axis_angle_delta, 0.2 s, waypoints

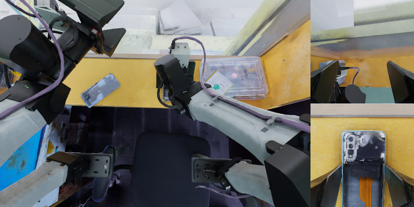R 340 -69 32, 73 1 -69, 1 -100 0, 75. L 375 84 286, 87 -49 -5, -5 -18 98, 86. Camera 108 -19 578, 22 3 -97, 4 -100 -2

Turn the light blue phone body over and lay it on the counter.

right position: -0.2 -0.2 -0.7; rotation: -0.76 0.65 0.01 0.6; gripper: 3.4
left position: 0.0 0.0 0.0; rotation: 0.17 0.96 -0.23 0.1; gripper: 8.7
